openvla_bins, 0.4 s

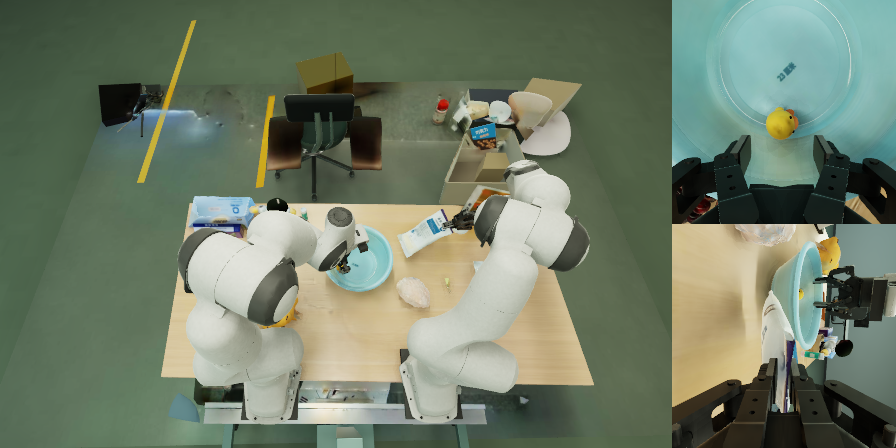R 392 6 1235, -91 29 30, -40 -40 -83, 10. L 13 132 1234, 0 46 89, 35 83 -44, 52. Camera 1237, 0 -46 -89

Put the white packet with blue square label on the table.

128 138 147 129 129 127 1 128 128 128 128 128 128 157
